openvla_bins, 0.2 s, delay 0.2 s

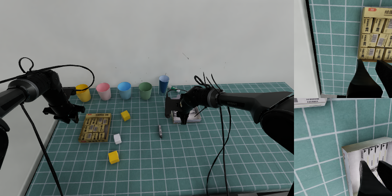R 164 76 673, -2 38 93, 8 -92 38, 24. L -315 93 558, -2 66 75, 100 -4 6, 28. Camera 603, 1 -66 -75

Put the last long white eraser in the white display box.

122 131 124 122 142 150 58 128 128 128 128 128 128 70
